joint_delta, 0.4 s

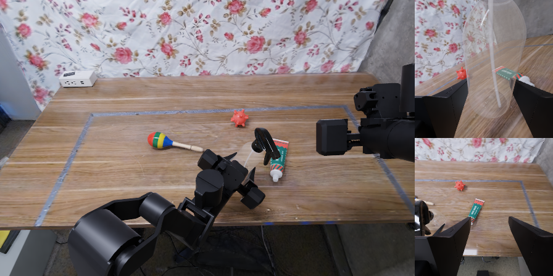R joints 1 70 73 -44 1 -1, 351 -249 286, 77 -1 -64, 0 -100 2, 56. L joints -37 120 47 67 -1 19, 418 -58 107, 81 -58 -10, -58 -75 -32, 55. Camera 15 40 637, 69 0 -73, -2 -100 -2

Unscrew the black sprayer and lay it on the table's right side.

R500500500500500500499 L566396470429576657459
